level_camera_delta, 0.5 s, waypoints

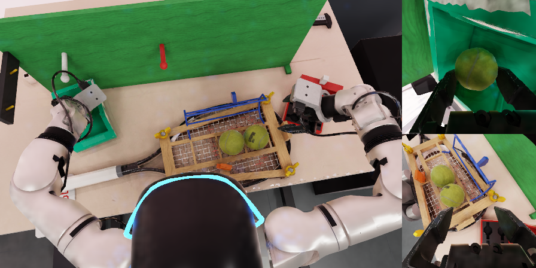R 210 575 241, -63 76 16, 27 2 96, 75. L -348 648 288, -29 83 47, 56 54 -62, 58. Camera 692, 0 95 31, 100 0 0

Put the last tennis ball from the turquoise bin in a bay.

R552479560501536500501 L516466490519503500489
